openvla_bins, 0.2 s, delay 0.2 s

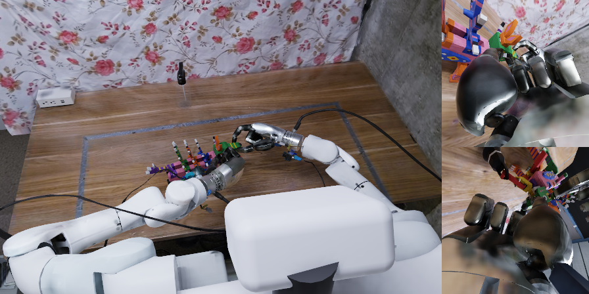R 52 -4 1171, -88 47 7, 35 74 -58, 20, tips 3 -157 237, 3 -186 239, 9 -149 145, 31 -152 139, 49 -153 126. L 4 30 1134, -21 -53 82, 97 -24 9, 5, tips -28 163 220, -28 178 218, -17 158 128, 3 162 122, 21 171 111. Camera 1060, 0 -62 -78

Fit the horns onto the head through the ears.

128 128 128 128 128 128 113 128 129 128 128 127 128 128 128 128 128 128 128 128 128 128 128 128 129 128 127 128 52 128 128 128 128 128 128 128 128 128 128 128 128 128 128 128
